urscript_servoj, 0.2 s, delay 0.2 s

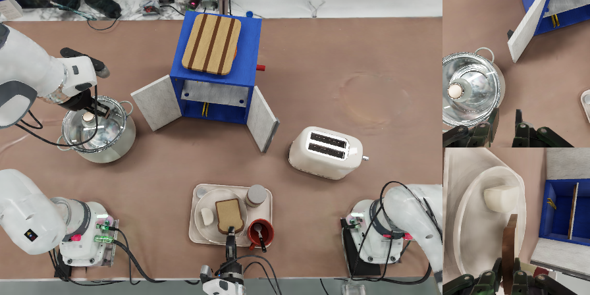R joints -3 -82 113 -107 14 112 15, -45 -11 74, 92 -4 -39, 39 9 92, 15. L joints -44 -56 6 -153 9 108 -15, 265 362 371, 16 -7 -98, -42 -91 0, 22. Camera -89 23 1036, 35 0 -94, -1 -100 0
servoj([-0.0532, -1.4330, 1.9791, -1.8684, 0.2388, 1.9598, 0.2605]) # right
rq_move(208) # right
servoj([-0.7610, -0.9693, 0.1122, -2.6666, 0.1487, 1.8852, -0.2599]) # left
rq_move(190) # left

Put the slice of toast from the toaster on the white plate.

servoj([-0.0690, -1.4333, 1.9909, -1.8494, 0.2428, 1.9582, 0.2870]) # right
rq_move(168) # right
rq_move(192) # left
